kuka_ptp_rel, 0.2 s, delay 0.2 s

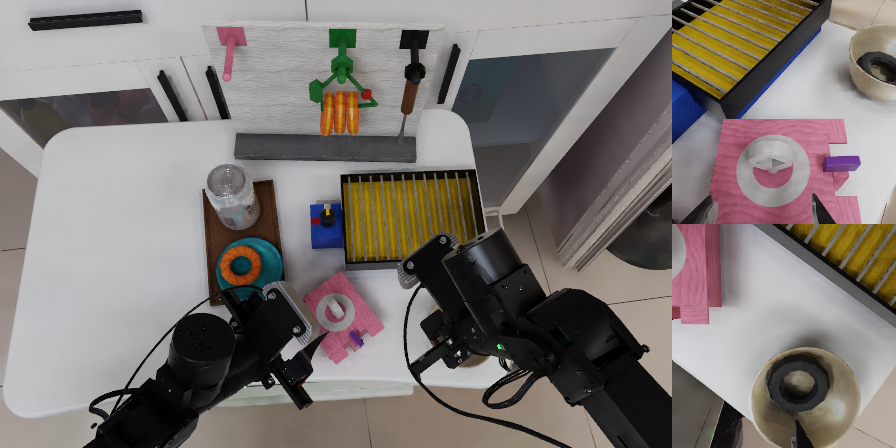R joints 34 87 87 -68 0 -2, 288 -125 133, 24 15 -96, 58 -82 2, 25. L joints -35 73 42 7 13 12, 294 47 91, 52 -68 -52, -79 -61 1, 49. Camera 158 12 761, 38 0 -93, 1 -100 0

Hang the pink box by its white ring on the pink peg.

R: GRIP(25.6)
L: PTP_REL {A1 0.07, A2 0.00, A3 0.02, A4 -0.04, A5 0.05, A6 0.08}
L: GRIP(47.6)
